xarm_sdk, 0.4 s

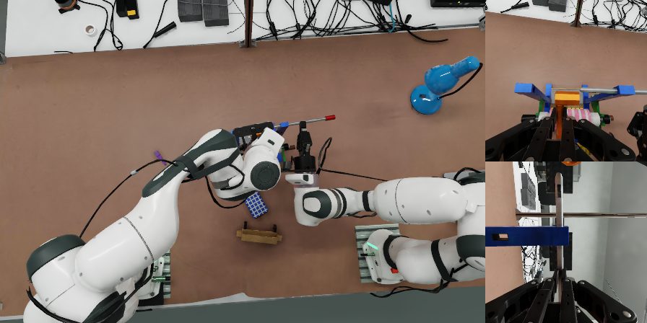R 485 -162 283, 100 -3 8, -8 -1 100, 10. L 430 18 286, 43 0 -90, 11 -99 5, 14. Camera 237 72 1203, 14 -1 -99, -7 -100 0
right.set_servo_cartesian([484.9, -161.9, 283.0, 85.2, -0.8, 88.4])
right.set_gripper_position(94)
left.set_servo_cartesian([430.4, 18.3, 285.6, 177.0, -25.5, 7.4])
left.set_gripper_position(134)

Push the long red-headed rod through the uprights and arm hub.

right.set_servo_cartesian([485.6, -157.7, 283.9, 85.1, -1.1, 87.9])
right.set_gripper_position(0)
left.set_servo_cartesian([447.0, 27.5, 272.3, 179.4, -27.5, 7.4])
left.set_gripper_position(0)
